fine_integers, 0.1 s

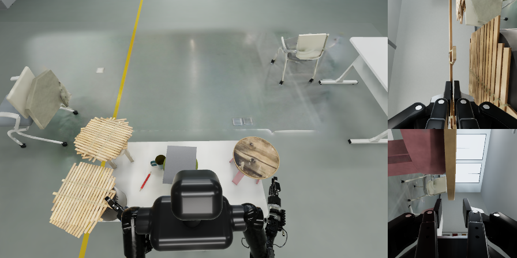R 250 -527 250, 97 -26 0, 0 0 100, 31. L 144 468 297, 60 80 -1, -1 -1 -100, 7. Camera -95 5 1431, 52 -3 -85, -2 -100 2
25028,-52749,24973,13226,10170,10145,3140,14394,46770,29731,-15205,5124,-5007,684

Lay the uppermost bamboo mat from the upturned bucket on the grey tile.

25016,-52734,24969,13233,10171,10136,3222,14710,46756,30415,-15054,5146,-5112,0
